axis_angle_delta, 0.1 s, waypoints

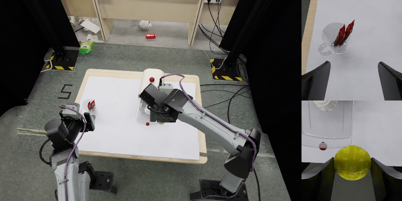R 251 -4 208, 48 3 -87, 4 -100 -1, 52. L 250 352 173, 96 -4 -28, -3 -100 3, 74. Camera -88 25 880, 54 3 -84, 7 -100 1

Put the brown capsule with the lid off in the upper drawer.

right position: -0.4 -0.4 0.5; rotation: -0.89 -0.42 -0.18 1.6; gripper: 3.0
left position: -0.1 -0.1 -0.1; rotation: 0.21 -0.71 -0.67 5.3
